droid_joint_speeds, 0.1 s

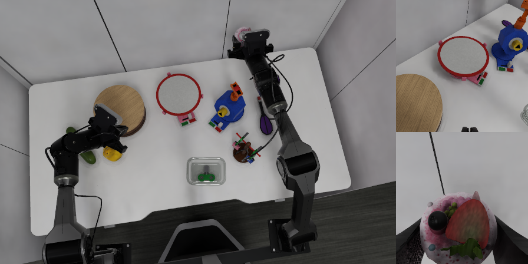R joints 11 124 -115 -11 20 15, 633 -224 283, 91 8 -42, 6 -100 -6, 58. L joints 1 90 -78 -39 61 63, 381 194 257, 38 -53 -76, -76 -65 7, 0. Camera 65 2 1257, 27 -3 -96, -13 -99 0

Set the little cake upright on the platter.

[0.27, 0.09, -0.16, -0.47, 0.14, 0.48, 0.47, 0.00, 0.00, 0.00, 0.00, 0.00, 0.00, 1.00]
